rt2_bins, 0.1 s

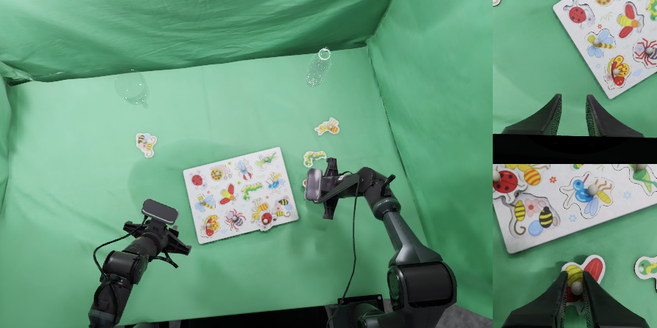R 351 -207 37, 8 42 -90, 98 -20 0, 11. L 281 189 129, 30 -15 -94, -44 -90 0, 28. Camera 251 -7 1037, 19 -2 -98, -10 -100 0

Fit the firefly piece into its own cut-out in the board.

0 129 141 132 126 128 114 255 129 132 125 128 130 130 183
